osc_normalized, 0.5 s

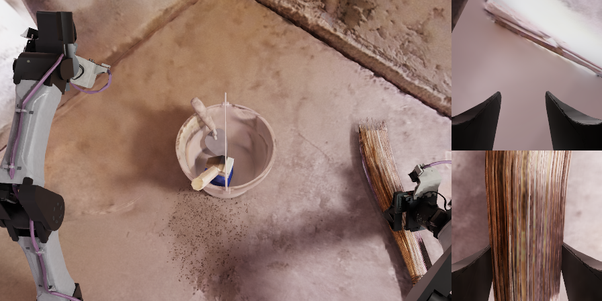R 380 -435 35, 61 34 -72, 37 -92 -13, 67. L 510 490 343, 51 67 -55, -83 20 -53, 50. Camera -20 -46 1039, 45 7 -89, 16 -99 0

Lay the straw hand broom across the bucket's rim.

[0.041, 0.130, 0.660, 0.006, -0.007, 0.576, 0.41, 0.000, 0.000, 0.000, 0.000, 0.000, 0.000, -0.15]
